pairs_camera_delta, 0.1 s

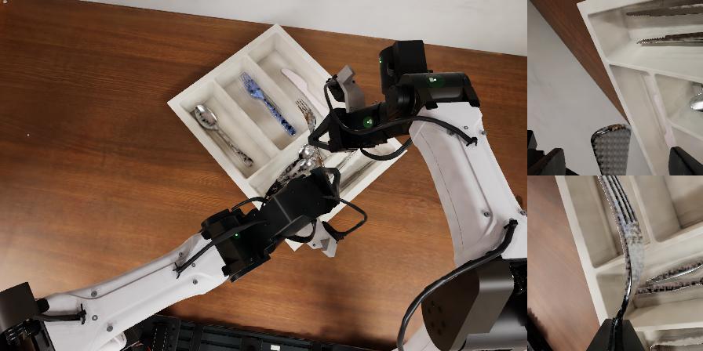R 94 -65 618, -66 14 74, 73 -7 68, 4. L 106 6 606, 59 -42 69, -64 28 72, 54. Camera 747, 0 -27 -96

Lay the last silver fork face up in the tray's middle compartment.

R: position x=+0 y=+0 z=+1 rotation rx=-0.1 ry=+0.3 rz=-0.1 grip=-4 | L: position x=+1 y=-5 z=+3 rotation rx=+0.1 ry=+0.5 rz=+0.0 grip=+1
